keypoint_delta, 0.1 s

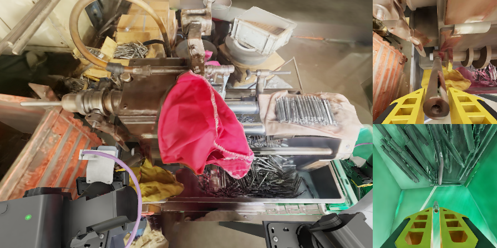R 753 793 125, 12 90 -41, 99 -11 5, 5. L -189 457 103, -2 74 67, 100 5 -3, 26. Camera 539, -1 88 48, 100 1 0

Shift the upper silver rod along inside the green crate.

R504492476490490484481494482 L500500500474499501526502499
